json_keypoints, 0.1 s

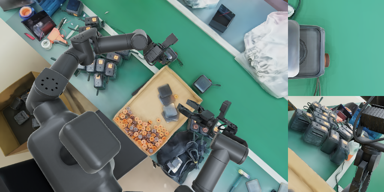R 447 -77 239, -24 89 -38, 69 -12 -71, 84. L 565 205 81, 42 3 -90, 5 -100 0, 73. Camera 229 -59 1209, 8 12 -99, 81 -58 0
{"right": {"points": [474.9, -184.2, 284.8, 410.4, -70.7, 276.1, 482.7, -83.2, 202.0]}, "left": {"points": [514.1, 202.1, 189.2, 567.6, 158.6, 80.4, 562.7, 251.9, 80.8]}}

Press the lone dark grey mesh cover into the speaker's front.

{"right": {"points": [475.1, -184.4, 284.6, 410.5, -70.8, 276.1, 483.0, -83.4, 201.6]}, "left": {"points": [516.2, 201.9, 189.2, 569.7, 163.9, 80.6, 565.2, 245.7, 80.7]}}
